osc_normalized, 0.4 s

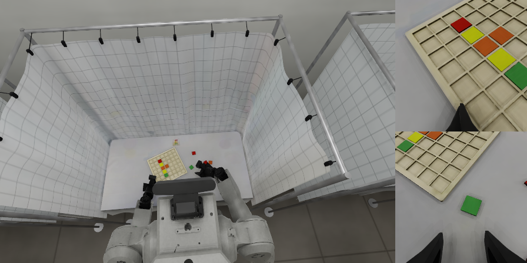R 395 -54 46, 35 66 -67, 86 -51 -6, 43. L 358 239 19, 78 -13 -62, -24 -96 -11, 0. Camera 37 -30 1355, 44 -3 -90, -7 -100 0

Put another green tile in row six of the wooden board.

[-0.006, -0.236, -0.017, 0.031, -0.008, -0.255, 0.02, 0.000, 0.000, 0.000, 0.000, 0.000, 0.000, 1.00]
